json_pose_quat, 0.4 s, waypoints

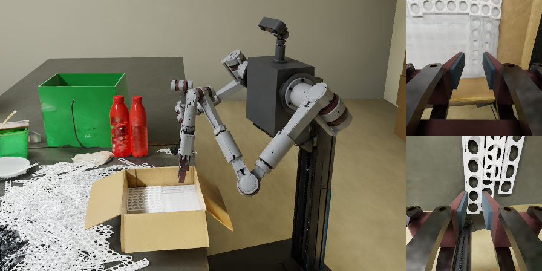R 302 -265 17, 0 -3 -100, -33 -94 3, 20. L 493 205 118, 11 -12 -99, -22 -97 10, 28. Camera 941 1678 839, -32 -88 -34, -94 34 0
{"right": {"position": [0.302, -0.265, 0.017], "rotation": [0.015, 0.985, -0.170, 0.001], "gripper": 0.020}, "left": {"position": [0.493, 0.205, 0.118], "rotation": [0.055, 0.991, -0.106, 0.061], "gripper": 0.028}}

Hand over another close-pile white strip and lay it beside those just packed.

{"right": {"position": [0.301, -0.264, 0.043], "rotation": [0.015, 0.985, -0.171, 0.001], "gripper": 0.016}, "left": {"position": [0.495, 0.206, 0.149], "rotation": [0.054, 0.991, -0.107, 0.060], "gripper": 0.035}}
